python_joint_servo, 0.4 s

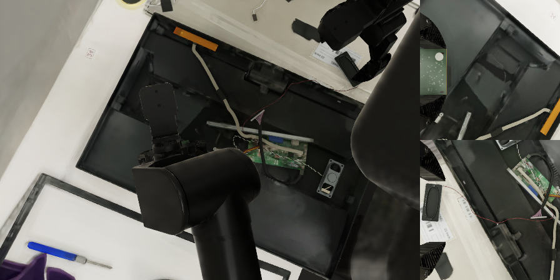R joints 20 -87 43 -140 -43 41 -11, 94 -265 83, 7 22 -97, 87 -49 -5, 84. L joints -8 14 -49 -116 -22 89 -33, 300 23 64, 19 -25 -95, -80 -60 0, 63. Camera 178 127 980, 8 -16 -98, -91 -42 0
right.servo_j([0.348, -1.525, 0.758, -2.449, -0.743, 0.712, -0.184])
right.gripper.move(0.084)
left.servo_j([-0.132, 0.251, -0.849, -2.029, -0.381, 1.553, -0.582])
left.gripper.move(0.063)

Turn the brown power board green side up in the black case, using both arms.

right.servo_j([0.309, -1.408, 0.739, -2.483, -0.838, 0.971, -0.292])
right.gripper.move(0.085)
left.servo_j([-0.144, 0.091, -0.895, -1.780, -0.907, 1.553, -1.008])
left.gripper.move(0.022)
